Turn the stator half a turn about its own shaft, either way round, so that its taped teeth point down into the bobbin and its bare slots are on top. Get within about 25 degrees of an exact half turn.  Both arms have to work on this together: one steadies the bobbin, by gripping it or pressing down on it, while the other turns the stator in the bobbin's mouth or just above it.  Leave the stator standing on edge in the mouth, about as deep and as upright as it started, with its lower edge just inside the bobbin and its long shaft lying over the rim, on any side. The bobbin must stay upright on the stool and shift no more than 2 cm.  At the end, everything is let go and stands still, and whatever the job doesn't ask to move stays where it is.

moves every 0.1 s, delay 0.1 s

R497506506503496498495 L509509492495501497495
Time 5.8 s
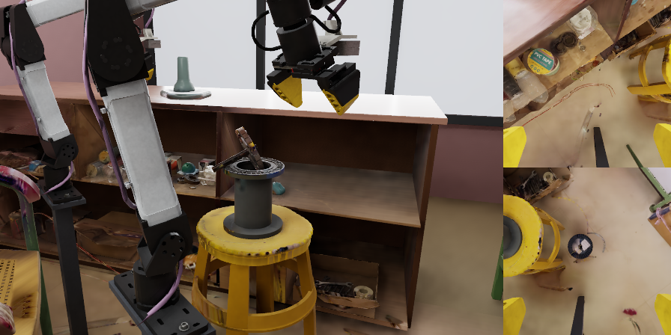C518 R528532415535590526560499420094 L420531559535590526560500420095

R493511512506491495495 L518519485491501494495
R486521523511483490493 L534536470482502489493
R482521534517476485495 L547544458475503484495
R482520543521471481493 L556546451471502479492
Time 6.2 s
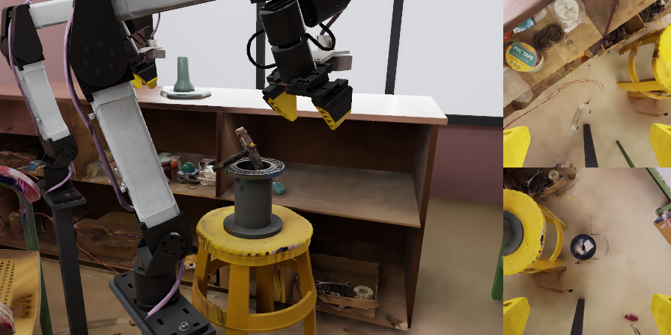C518 R525540417535588531566501424087 L425541554537591515559489420087

R486517547524469479495 L562544451469501476495
R489514550525467478492 L564540452468501473493
R489512551525467478494 L566534453468500472495
R488508551526466477492 L567530456467501471492
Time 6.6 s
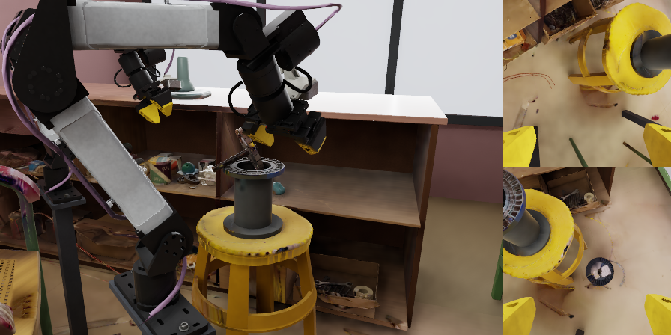C518 R518552427534576555584502445078 L440561538551585486553456428078

R487506550526466476495 L567527457466501471495
R486502549527466476493 L565523460466502472493
R485499548527466475495 L563516461466502471495
R485495547528465475492 L558505466468503471492
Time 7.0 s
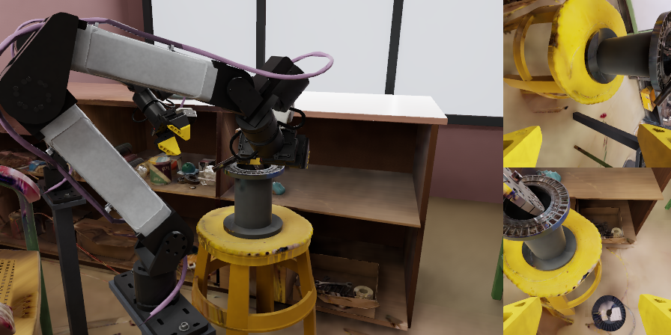C518 R513562440524558578596497472069 L456578523565565461543426449070

R485495545528465476495 L553498469469503471495
R486491543528465476493 L547488474472503471492
R484488541528466475495 L542483477474503471495
R485483535527469476492 L533477480477504473492
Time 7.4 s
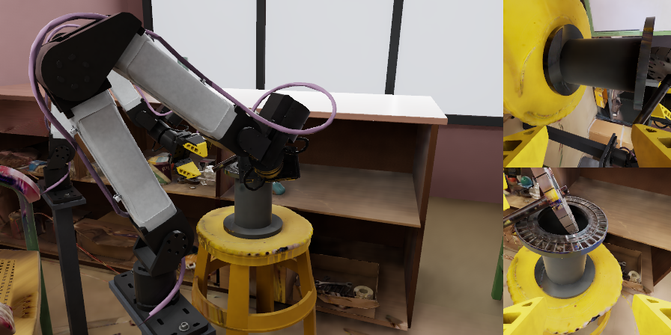C518 R510569452505538592599485500060 L470587514575538446529408476060

R485481529525472477494 L527475482479504476495
R488479521521478481492 L518473486484504479493
R489481515517482484495 L511472489489504482495
R491483508512487489500 L506472494494503486500
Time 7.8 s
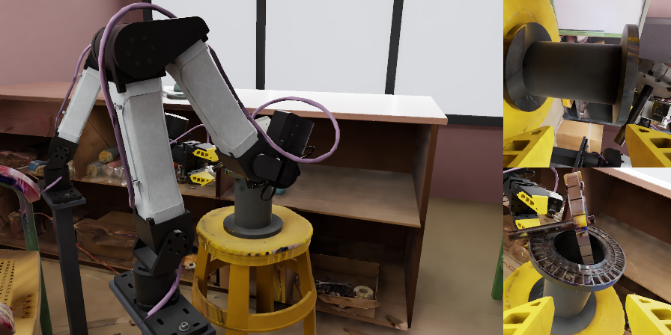C518 R508569461488520597593468518051 L478587509579514440515401496051

R493486505508491492500 L503478496498503490500
R495488503505494495500 L502485496499503493500
R496491502503496497500 L501491496500503495500
R497493502503496498500 L501494496500503496500
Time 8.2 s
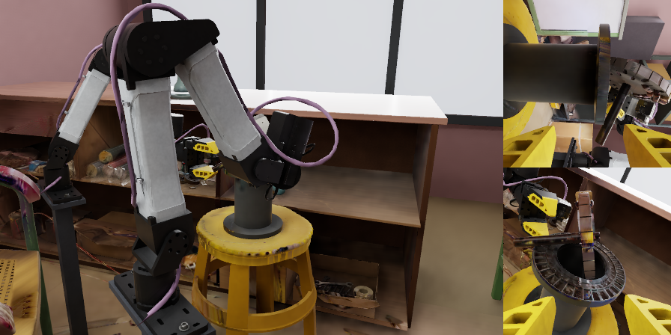C518 R507567462483515597590461522050 L479582509580506440507400500050

R497493502503497498500 L501496497501502497500
R498494502502497498500 L501498497
R499496502
hold
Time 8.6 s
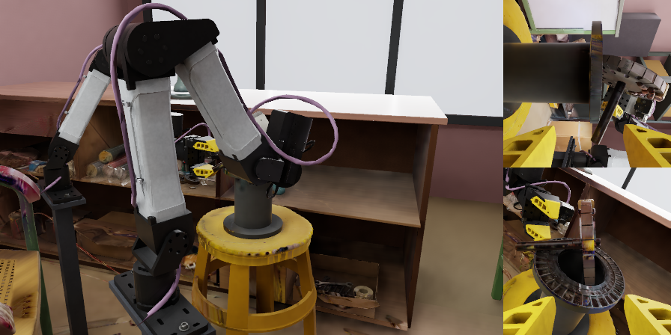C518 R506565463481513597588458523050 L479581508579504439504400499050

hold
R499504499
R500504499
R500503499
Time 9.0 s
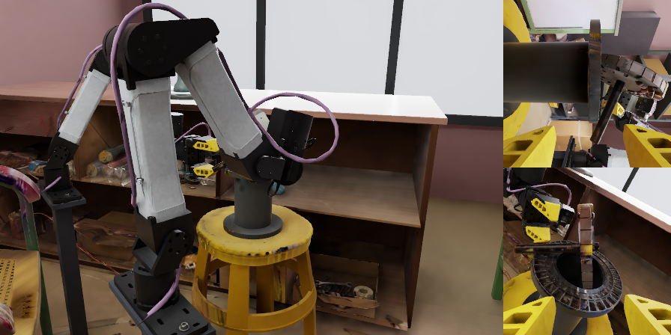C518 R506564463480513597587458523050 L479581508579504438504400499050

R500503499
R500502500
hold
hold
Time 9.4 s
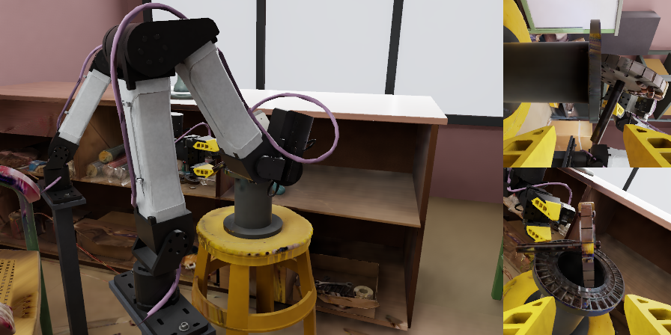C518 R506564463480513597588458524050 L479581508579504438504400499050

R498503510501500501500 L508500492
R496505520502499501500 L517499484
R493506536504499501500 L526499477
R495502546506500500500 L530500476
R498494547508502498494 L527503484498497503494
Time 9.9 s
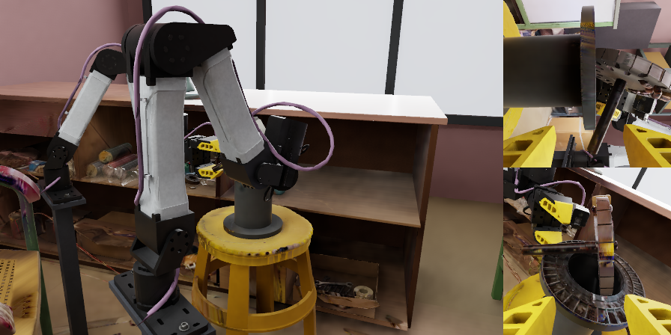C518 R502570470474514596588462529050 L484579501576502435501400497050

R502488543510504497494 L523505490498496504494
R502486532509504497494 L516506498498495505494
R500486525508503497500 L511505501498495504500
R501485516507502497500 L506504502498496504500
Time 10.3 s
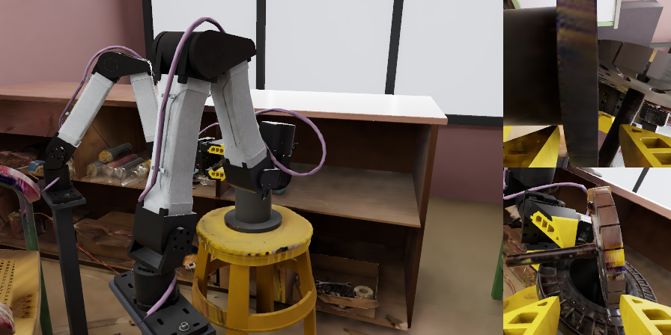C518 R501572481475510596588462527043 L490580496576503435501400497043

R501486512506501497500 L506503502498497503500
R500486509505500497460 L505502501498498503460
R499487508505500497460 L504502501498498502460
R495489506504498498480 L504501501499498502480
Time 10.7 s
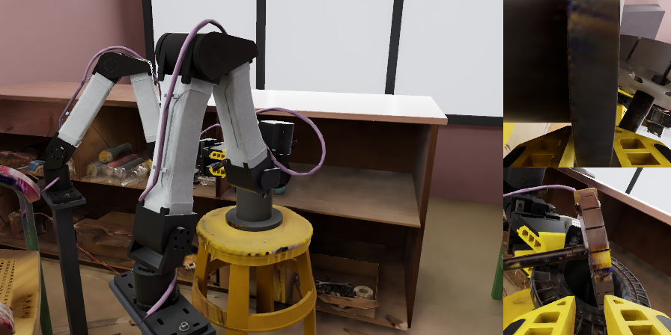C518 R503571483478509597589460524010 L491580496577503436502400498017

R494491505503498499500 L503503501499498503488
R494491505503498499500 L503503501499498503488
R494491505503498499500 L503503501499498503487
R495485502503498499500 L502503502499498503490
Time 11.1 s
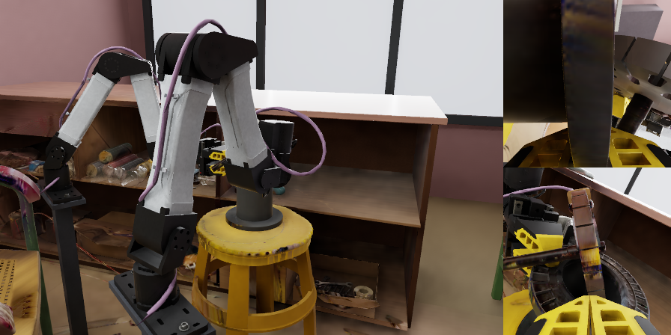C518 R503570483479509597589460523000 L491580496577502436502400498013

R495480499504498498500 L500503503499498503490
R495474498502498498500 L500503503499498503490
R496468498501499497500 L500503502499498502490
R497467498498501496500 L500503502499498502490
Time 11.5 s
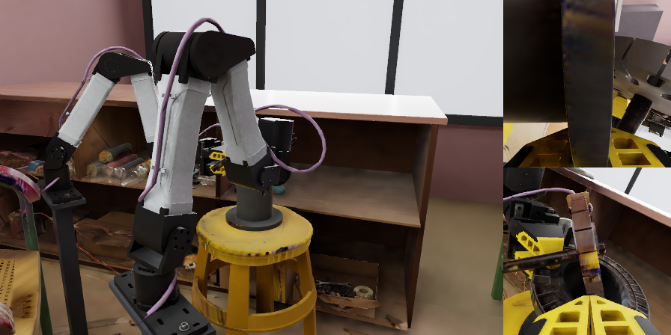C518 R502568483478509597589461524000 L491580496577502436502400498013

R500474498493504496500 L500502503499498502490
R503490497486508496500 L500503503
R506502497481511497500 L500503503
R508509497476514496500 L500503503
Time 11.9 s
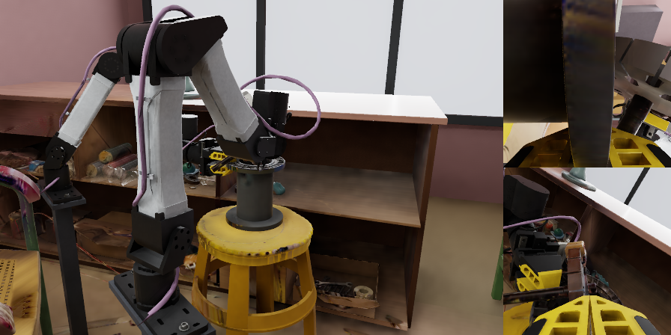C518 R499556484478512597586456525000 L491580496577502437502400498013

R509512496473515496500 L500503503
R509512495471517494500 L500503503
R510512493469518493500 L500503503
R510514492467519492500 L500502503
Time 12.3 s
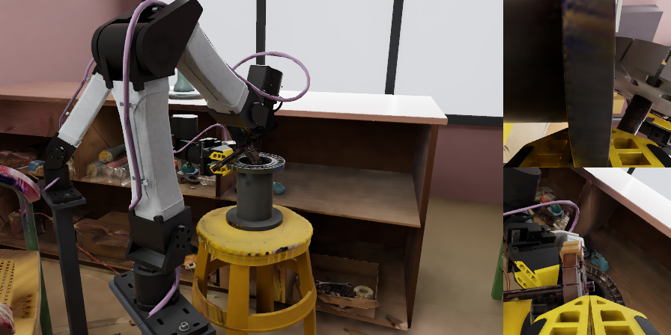C518 R498555487488532594586457526000 L491580496577502437502400498013

R512514490465520492500 L500502502
R512515488465520491500 L500503502
R514518486464521491500 L500502502
R514525485462521491500 L500502502
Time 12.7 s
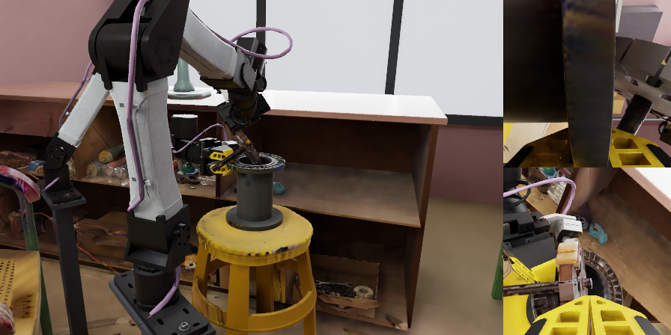C518 R497552489503555583586456526000 L491580496577502437502400498013

R514528484462521491500 L499503501
R514525484463521491500 L499502501
R514521483464522490500 L500502501
R514517483465521490500
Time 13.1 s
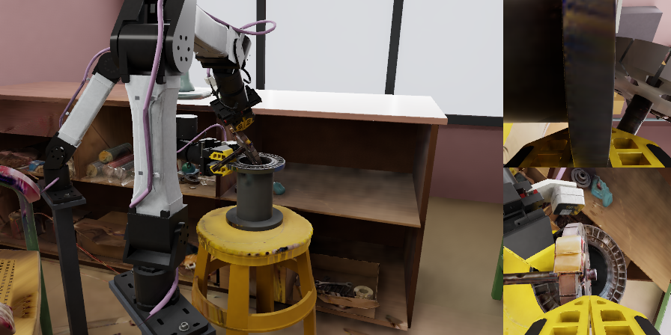C518 R496555492518577561586457528000 L491580496578502437502400498013

R512517481465520491500
R512517478466519492500
R511517476467518492500
R509521474468516493500
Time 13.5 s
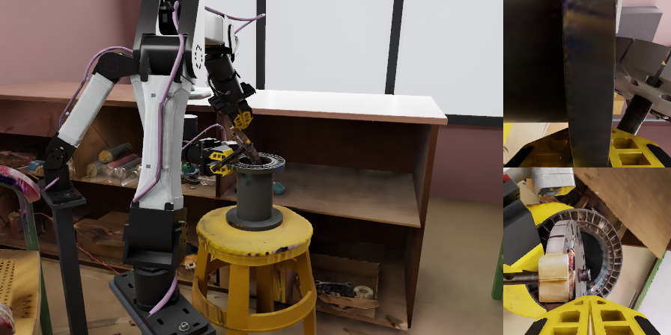C518 R497556496533587537587457525000 L491580496578502437502400498013

R508524473470514493500
R507527472475511495500
R506531472479508498500
R505532473482506500500
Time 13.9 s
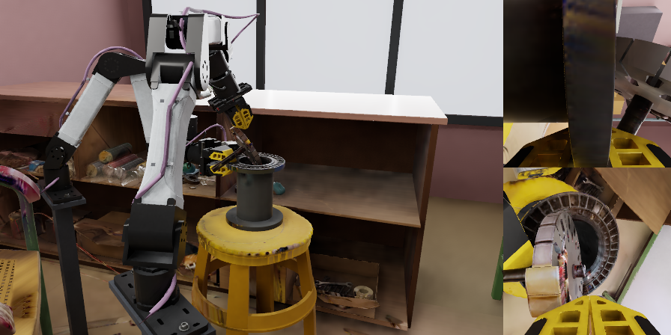C518 R498556496542588520586454522000 L491580496578502437502400498013

R504534474483504501500
R504534475483503502500
R503534475483502502500
R501533476483502503500
